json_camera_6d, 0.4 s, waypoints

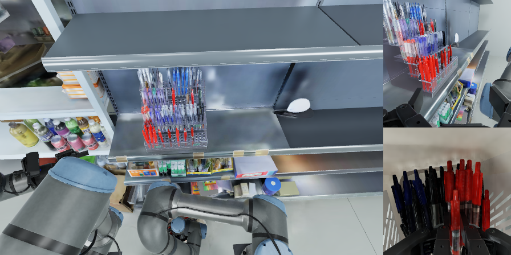R -75 667 1321, -1 51 86, -31 -82 48, 16. L -361 125 723, 87 -25 42, 47 69 -55, 87. Camera 1525, -1 -62 -78
{"right": {"position": [-0.075, 0.667, 1.321], "rotation": [-0.952, 0.256, -0.168, -0.306, -0.821, 0.481], "gripper": 0.016}, "left": {"position": [-0.361, 0.125, 0.723], "rotation": [0.151, -0.678, -0.720, 0.466, 0.691, -0.553], "gripper": 0.087}}

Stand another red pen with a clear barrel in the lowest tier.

{"right": {"position": [-0.075, 0.667, 1.323], "rotation": [-0.952, 0.256, -0.167, -0.306, -0.821, 0.482], "gripper": 0.016}, "left": {"position": [-0.361, 0.125, 0.723], "rotation": [0.150, -0.677, -0.720, 0.467, 0.691, -0.552], "gripper": 0.088}}
